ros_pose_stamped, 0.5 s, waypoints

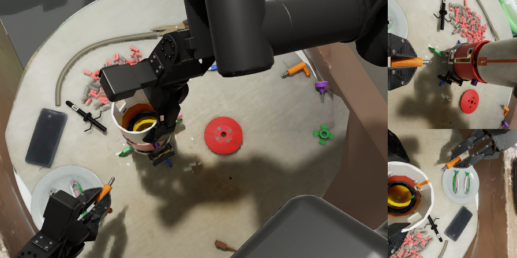R 405 -8 244, 7 51 -86, 98 -18 -2, 92. L 335 144 154, 26 -59 -77, -92 -40 0, 16. Camera 182 20 1005, 17 -13 -98, -61 -79 0
right_pose: {position: {x: 0.4054, y: -0.0085, z: 0.2436}, orientation: {x: -0.741, y: -0.617, z: -0.198, w: 0.179}}
right_gripper: {position: 0.0922}
left_pose: {position: {x: 0.3348, y: 0.1439, z: 0.1539}, orientation: {x: 0.786, y: -0.516, z: 0.286, w: 0.186}}
left_gripper: {position: 0.0158}

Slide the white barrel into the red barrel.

right_pose: {position: {x: 0.4082, y: -0.0099, z: 0.2394}, orientation: {x: -0.741, y: -0.620, z: -0.197, w: 0.167}}
right_gripper: {position: 0.0513}
left_pose: {position: {x: 0.3348, y: 0.1441, z: 0.1536}, orientation: {x: 0.785, y: -0.516, z: 0.286, w: 0.187}}
left_gripper: {position: 0.0000}
